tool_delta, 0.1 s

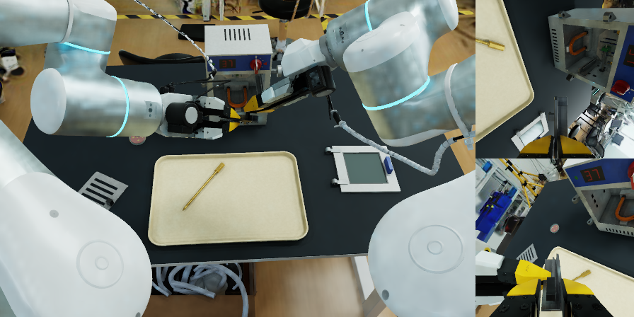R 37 602 610, -76 63 17, 62 60 50, 20. L 0 630 602, 64 60 49, 8 -68 73, 3. Camera 857, 1 79 62, 100 -1 0

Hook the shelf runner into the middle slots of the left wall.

R497501504500500501480 L500500500500500500497
